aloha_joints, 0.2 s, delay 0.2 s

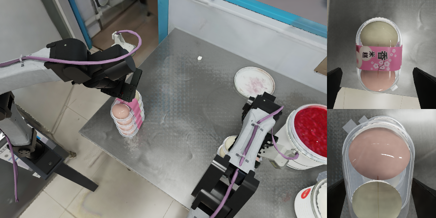R joints -2 127 115 -83 24 100, 416 -365 108, -8 -41 -91, -98 20 0, 77. L joints -46 104 113 -76 -30 -48, 315 76 259, 60 10 -79, 15 -99 -1, 87. Camera 63 -255 823, 41 27 -87, 55 -83 0
[-0.800, 1.815, 1.978, -1.318, -0.527, -0.830, 1.00, -0.039, 2.209, 2.009, -1.444, 0.423, 1.748, 0.89]

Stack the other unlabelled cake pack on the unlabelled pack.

[-0.800, 1.815, 1.978, -1.318, -0.527, -0.830, 1.00, -0.041, 2.198, 1.920, -1.380, 0.422, 1.750, 0.83]
